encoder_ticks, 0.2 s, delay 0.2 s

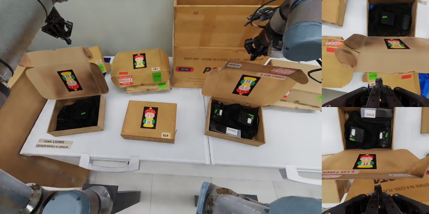R joints 73 -94 100 -114 -88 -5, 557 -327 340, 32 -7 -94, 20 98 0, 0. L joints 93 -71 68 -94 -89 -7, 653 479 340, 12 1 -99, -18 98 -1, 0. Camera 79 -4 750, 49 6 -87, 6 -100 -4
2878,976,3181,753,1048,1994,0,3110,1244,2824,980,1032,1973,0

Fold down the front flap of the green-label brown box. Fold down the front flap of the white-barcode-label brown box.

2879,1008,3183,755,1048,1995,0,3110,1269,2835,977,1029,1972,0
